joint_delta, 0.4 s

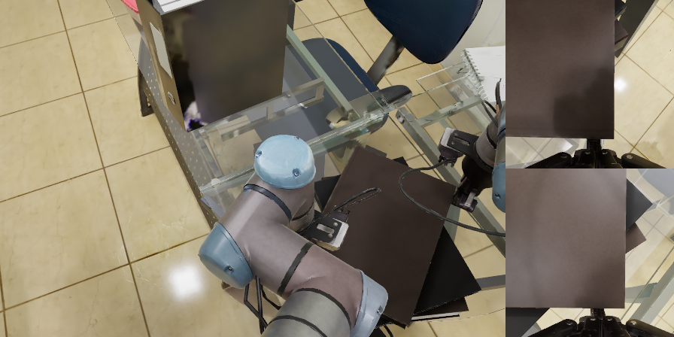R joints 46 -84 121 -127 -89 -263, 423 -524 86, 0 0 -100, 64 -77 0, 0. L joints 34 -62 91 -120 -97 -96, 442 -175 87, -8 -7 -99, -64 77 0, 0. Camera 204 -3 871, 48 -19 -86, -38 -92 -1

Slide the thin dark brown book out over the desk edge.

R533529467504500446500 L498470555458475408501
